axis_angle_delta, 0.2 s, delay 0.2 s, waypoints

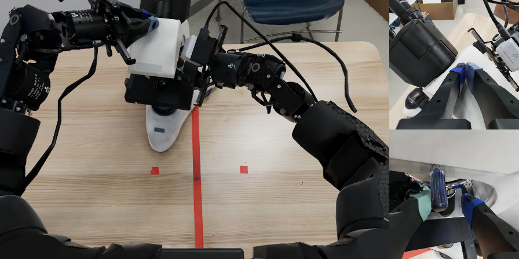R 452 44 224, 47 80 -37, 86 -33 38, 32. L 437 78 350, 45 -82 -36, -88 -48 0, 0. Camera -1 13 801, 45 -1 -89, -1 -100 0

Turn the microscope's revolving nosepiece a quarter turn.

right position: -0.7 -1.0 0.5; rotation: -0.46 0.15 -0.87 0.3; gripper: 3.3
left position: 0.0 0.4 -1.2; rotation: 0.67 0.67 0.31 2.4
